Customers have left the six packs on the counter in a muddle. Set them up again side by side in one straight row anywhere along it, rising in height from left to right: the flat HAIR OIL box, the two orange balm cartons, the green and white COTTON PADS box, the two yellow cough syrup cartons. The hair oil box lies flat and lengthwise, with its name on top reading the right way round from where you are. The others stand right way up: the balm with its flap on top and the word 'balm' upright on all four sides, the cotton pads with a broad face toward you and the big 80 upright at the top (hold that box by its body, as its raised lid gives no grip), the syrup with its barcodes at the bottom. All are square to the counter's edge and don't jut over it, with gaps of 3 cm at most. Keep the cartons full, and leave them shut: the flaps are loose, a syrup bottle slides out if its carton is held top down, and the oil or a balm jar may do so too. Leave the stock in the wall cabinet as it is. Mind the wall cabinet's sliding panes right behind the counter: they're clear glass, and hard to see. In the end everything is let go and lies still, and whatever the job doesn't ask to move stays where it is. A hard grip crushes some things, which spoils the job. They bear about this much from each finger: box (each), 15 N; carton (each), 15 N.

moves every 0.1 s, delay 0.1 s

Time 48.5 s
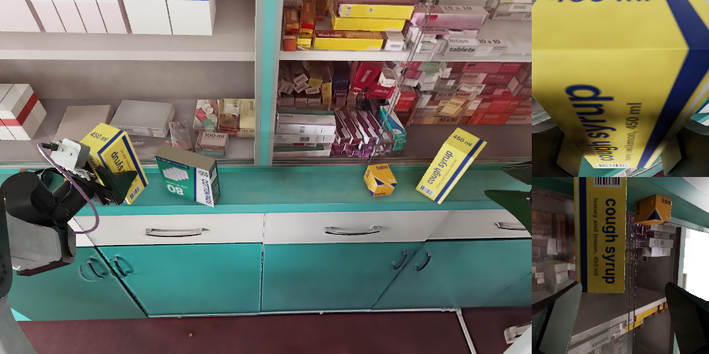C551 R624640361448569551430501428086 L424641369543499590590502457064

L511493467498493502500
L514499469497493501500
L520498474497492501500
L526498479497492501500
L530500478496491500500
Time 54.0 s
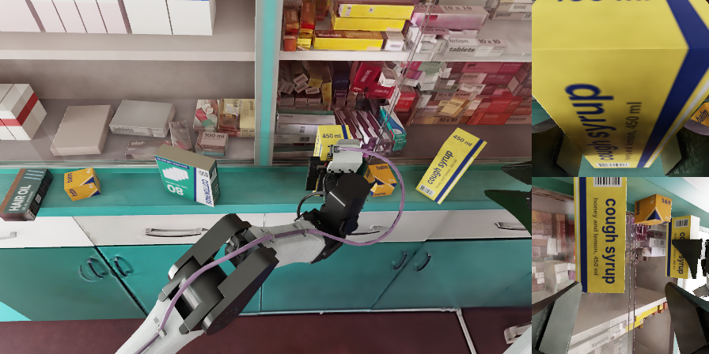C551 R624640361448569551430501428086 L540652385500503600600498500064

L499514499498497504500
L499511500499497503500
L499509500499497503500
L499509500499497503500
L498509500499497503500
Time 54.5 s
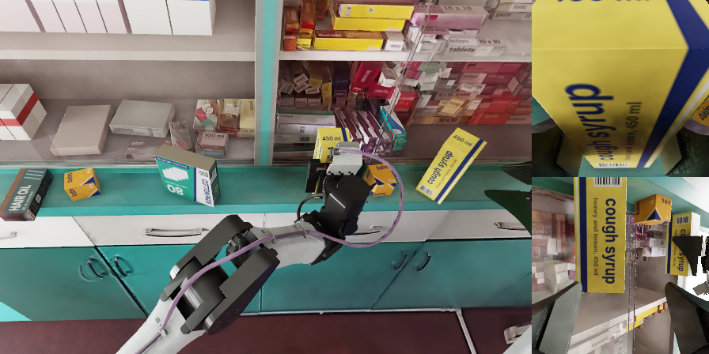C551 R624640361448569551430501428086 L540654385499503600600498501064

L498509499499498503500
L498508499498498503500
L499505499
L499501500
hold
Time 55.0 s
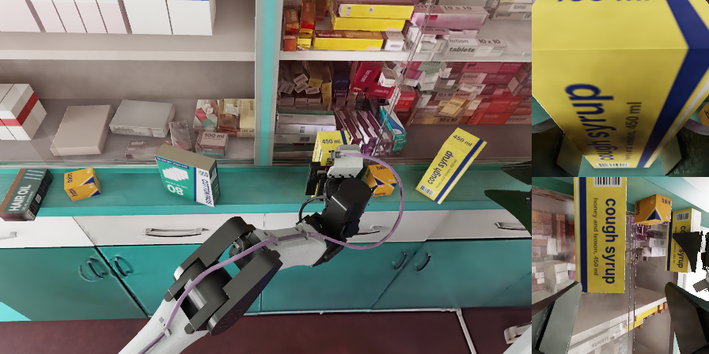C551 R624640361448569551430501428086 L539656385497503600600500503064

hold
hold
hold
hold
L500498500
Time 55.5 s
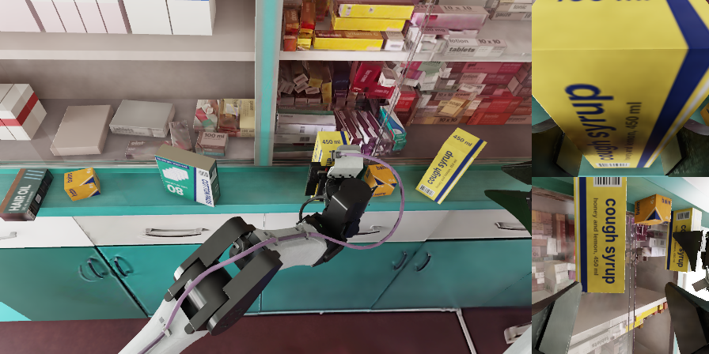C551 R624640361448569551430501428086 L539656384497504600600501503064

hold
L499498501
L499498502501500499500
L499499502
L499499502
L499500502
L499499502
L499500502501500499523
L499500501501500499523
L498504500500500500516
L496518497496500504500
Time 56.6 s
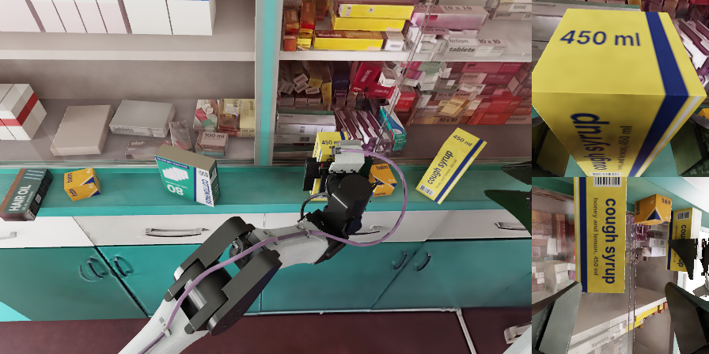C551 R624640361448569551430501428086 L540650386497499600600494503086

L496522497494500506500
L496522497494500506500
L496521497495500506500
L497519497495500505500
L498513498497500504500
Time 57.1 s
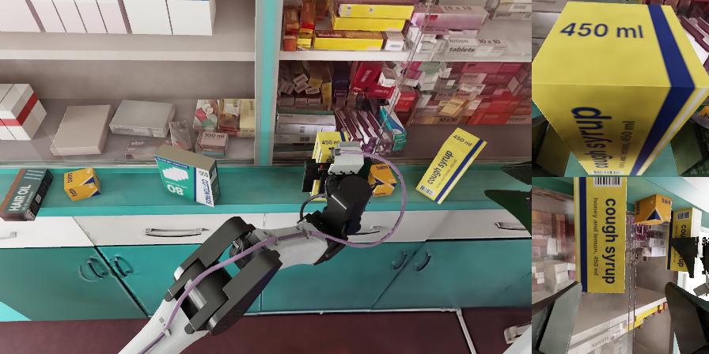C551 R624640361448569551430501428086 L540654385497502600600498503086

L499508499498500502500
L500505499
L500504499
L500503500
L500503500
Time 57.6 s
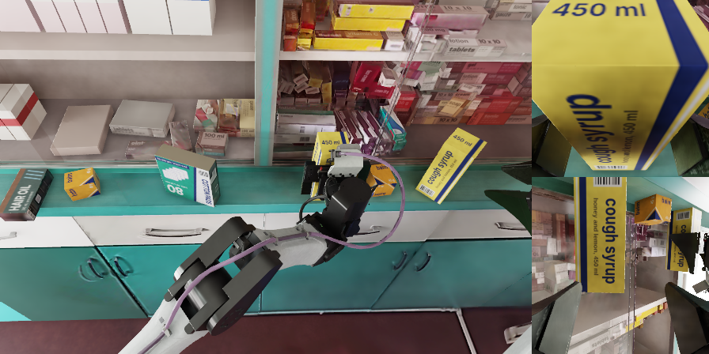C551 R624640361448569551430501428086 L539655385497503600600500503086

L500502500
L500502500
L500502500
L500502500
L500502500
L500502500
L500502500
L500502500
R498493493504497497495 L499492500501500499500
R496485485508494494495 L499481500502500498500
R493479477513490490490 L498467499504500496500
R491473474518487487493 L498450498506500494500
R496478479517490488495 L499445498507500493500
R495484483517490489500 L499429499509500490500
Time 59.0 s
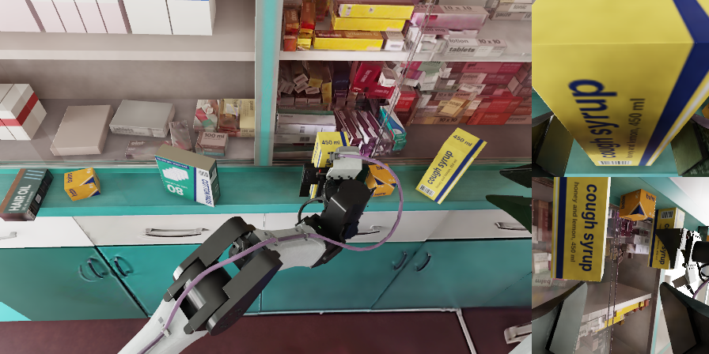C551 R618633352449568553439515422075 L538653384497503600600500503086

R492490487516489490500 L498422498510500489500
R489491487516488490500 L496420497510500489500
R487489489517487489500 L496420496510500489500
R484487490518487489500 L495421495510500489500
R483487492518487489500 L495425494509500490500
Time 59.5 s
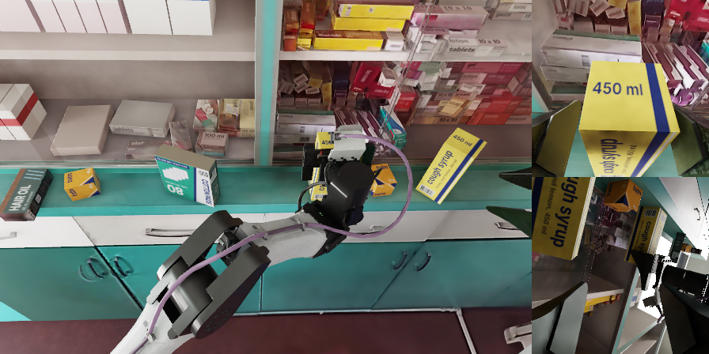C551 R612631347449566555453532418074 L538633383497496600600491503086

R477488494520485488500 L490432493508500491500
R471489496521483487500 L486438492506500492500
R466490499522482487500 L474448488503501494500
R465490501522482487500 L465453486500501495500
R475491502519485489500 L464460488499501496500
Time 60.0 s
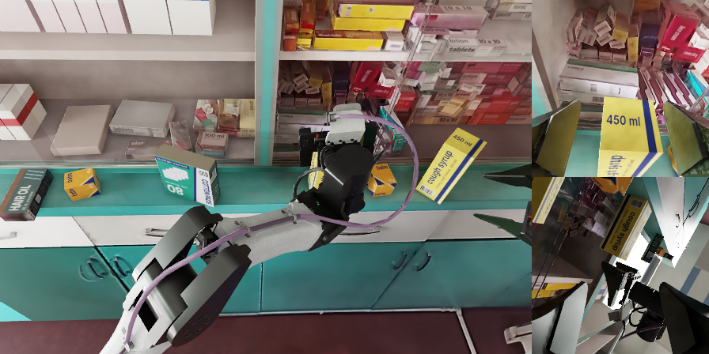C551 R601629344447563557472550418074 L532622380496495600599487503086

R479493503518487490500 L463463490499501496500
R480494503517488491500 L463470488498503497500
R476494503517487491500 L460478484496504498500
R482493504515489492500 L471478488498504497500
R482492505515489492500 L471478488498504497500
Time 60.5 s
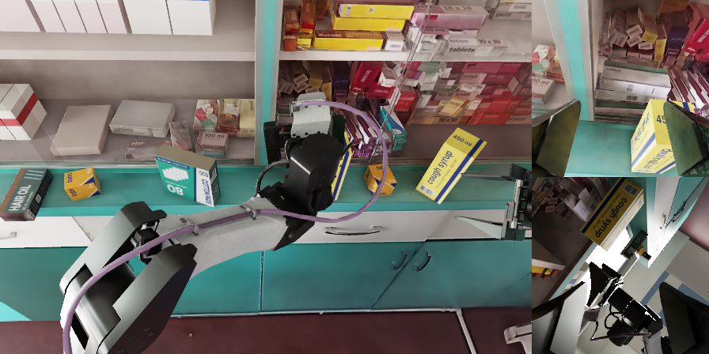C551 R592627343444560557489563423074 L515617376494501600599488506086

R481494504515489492500 L470481487497505497500
R476495503516488492500 L463487483495505499500
R481494503514490493500 L470484488497504498500
R482493504515490493500 L471484487498504497500
R482493505516490492500 L470488485497505498500
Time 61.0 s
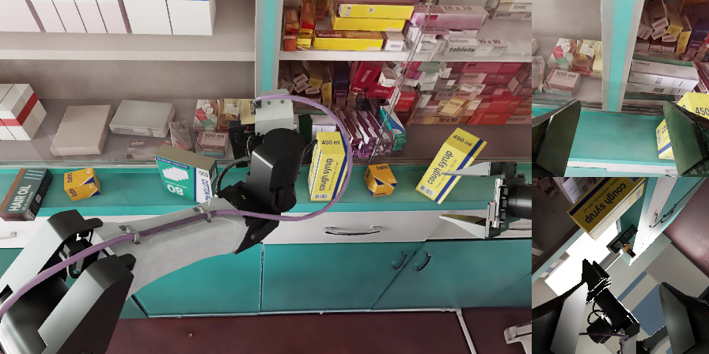C551 R584626343443559557502571430074 L502617372495507600599490506086

R477494504516488492500 L463493482495505499500
R481494504514490493500 L471488487497504498500
R482494505515490493500 L472486487498504497500
R481495505516489492500 L472490484497504498500
R477495505517488492500 L465496481496504499500
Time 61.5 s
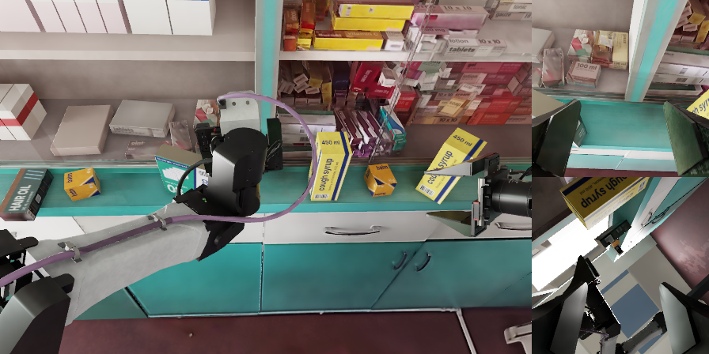C551 R575626343440557556516577439074 L488619367496515599600493505086

R482494506515490493500 L472491486497504498500
R483494506515490493500 L473491486498504498500
R482495507516489492500 L472493484497505498500
R477496506517488492500 L465497480496504499500
R482496506515490493500 L473493484497504499500
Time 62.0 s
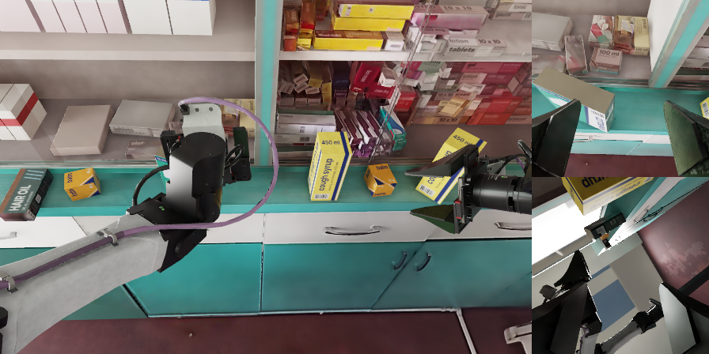C551 R565625343437555555530582452074 L471622362495522597600495506086

R483495507516490492500 L475493484497505499500
R482495508517490492500 L474496483497505500500
R477496507517489491500 L466500480495505501500
R483497507515491492500 L474496484497504501500
R484497509516491491500 L476496484497505501500
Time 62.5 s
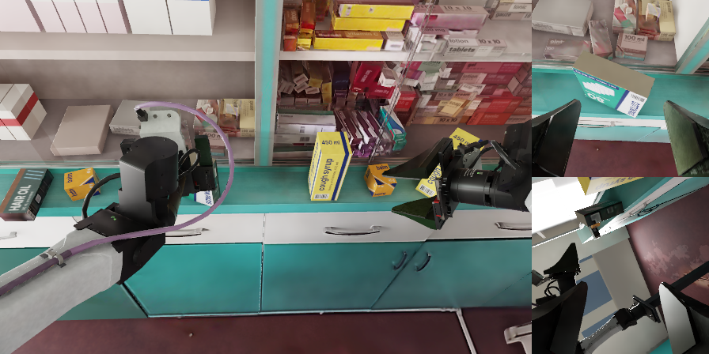C551 R557624343433552552539585465074 L459623357495528596600496507086

R484499510517491491500 L476499482496506501500
R478499509518490490500 L467503479495505502500
R485499509516493491500 L477498483497505501500
R484497510517492490500 L480500483497506501500
R482497511519491490500 L479503483496507501500
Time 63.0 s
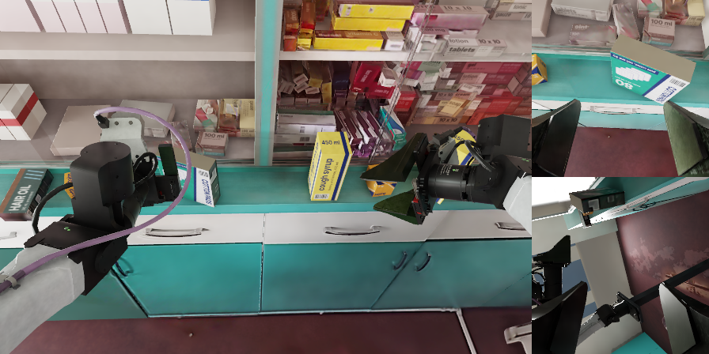C551 R549624343430551550548585480074 L447626352495535594600498506086

R478498511519490490500 L474505482495505502500
R473498511521489489500 L472506481494505502500
R470498512524488488500 L474507481494506502500
R478498512521491490500 L482504485496507501500
R475498514523490489500 L494499490498507500500
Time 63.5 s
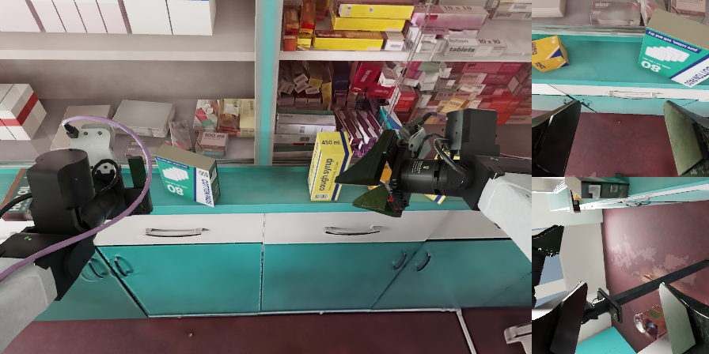C551 R536625343426550545558582502074 L432632347493544589600501508086

R471499515524489489500 L506494495501507500500
R462501515526486488500 L508491497502506500500
R458503517527484488500 L506489498503504500500
R474503520522490490500 L505489498503504500500
R474506524522491490500 L505488499504504500500
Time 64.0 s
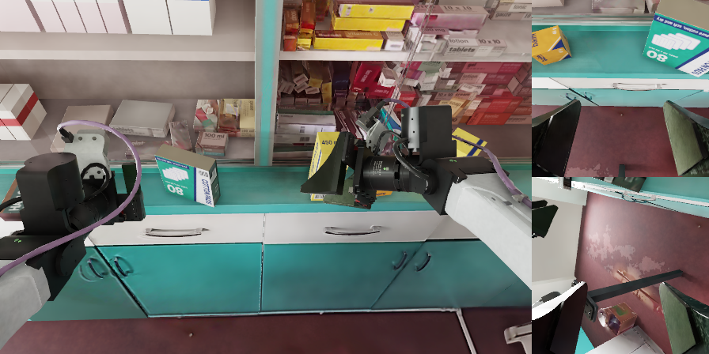C551 R521626341423550540563572530074 L432633346496547588600501504086

R470507527524490490500 L504489499504503500500
R473504527522492492500 L503493500502502500500
R469505528523490492500 L501498500
R468505531525489492500
R473503530522492494500
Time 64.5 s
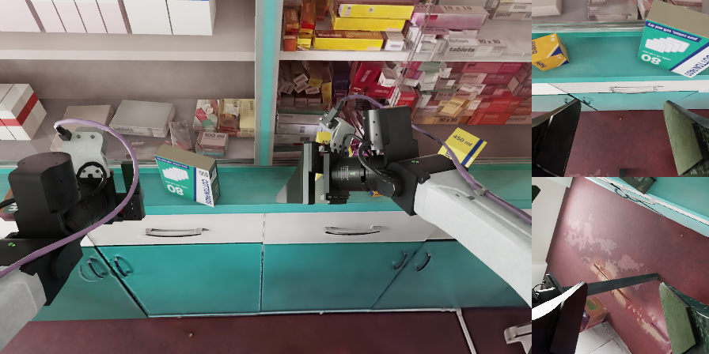C551 R511630343423552537564559549074 L433631345499544590600501501086

R469506530523490494500
R468509534525489493500
R472506533522491495500
R470510535523489495500
R470512537524488495500
